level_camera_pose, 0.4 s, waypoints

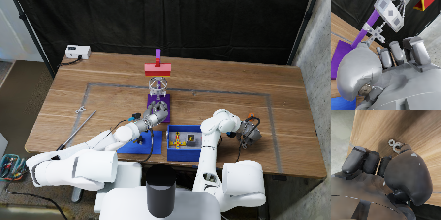R 408 1257 737, 1 99 10, -100 1 0, 38, tips 9 -136 240, 13 -187 243, 17 -136 140, 37 -141 133, 51 -143 120. L -24 1138 881, 0 0 100, 100 1 0, 26, tips -36 145 237, -34 178 238, -8 145 143, 13 145 141, 30 153 122. Camera 1292, 1 81 59, 100 -1 0
R602814434501599510400501500038t500500500i500500500m500500500r500500500l500500500 L494784470500500600600501500026t500500500i500500500m500500500r500500500l500500500

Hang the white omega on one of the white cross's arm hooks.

R601821434501599510400501501040 L494784470500500600600501500028t500501500
